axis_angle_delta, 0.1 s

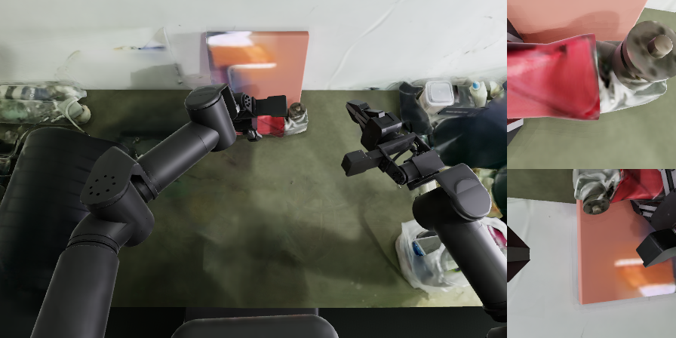R 560 -244 198, 87 42 -28, 31 -1 95, 0. L 606 -14 25, 24 -34 -91, -97 -1 -25, 70. Camera 153 0 859, 35 0 -94, 0 -100 1

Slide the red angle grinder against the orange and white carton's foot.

right position: 0.0 0.0 0.0
left position: 0.0 -0.1 0.2; rotation: -0.90 -0.40 -0.17 0.1; gripper: 2.9
